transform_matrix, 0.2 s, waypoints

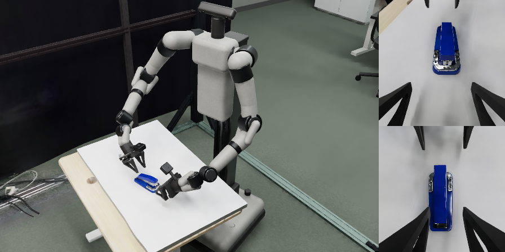R 472 -99 91, 0 64 -77, 100 0 0, 45. L 471 40 52, 2 -82 -57, -100 -2 0, 82. Base. Camera 1396 920 1255, -65 -51 -56, -62 78 0
right matrix: -0.002 1.000 -0.003 0.472 0.767 0.004 0.642 -0.099 0.642 -0.001 -0.767 0.091; gripper: 0.045
left matrix: 0.010 -1.000 0.017 0.471 -0.570 -0.020 -0.821 0.040 0.822 -0.001 -0.570 0.052; gripper: 0.082
base: 0.000 0.000 0.000

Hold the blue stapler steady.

right matrix: -0.009 1.000 -0.010 0.470 0.767 0.013 0.642 -0.094 0.642 -0.002 -0.767 0.089; gripper: 0.046
left matrix: 0.012 -1.000 0.016 0.468 -0.570 -0.020 -0.821 0.035 0.821 0.001 -0.570 0.049
